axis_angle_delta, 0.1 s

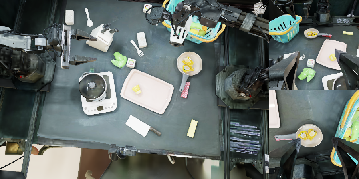R 143 -161 182, -2 -2 -100, 98 -21 -2, 60. L 43 154 237, 9 -97 -21, -100 -9 -1, 71. Camera -247 -15 953, 21 1 -98, 9 -100 1

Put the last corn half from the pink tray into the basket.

right position: -2.2 2.3 0.4; rotation: 0.20 -0.10 -0.98 5.1; gripper: 6.0
left rotation: -0.80 -0.06 0.60 0.1
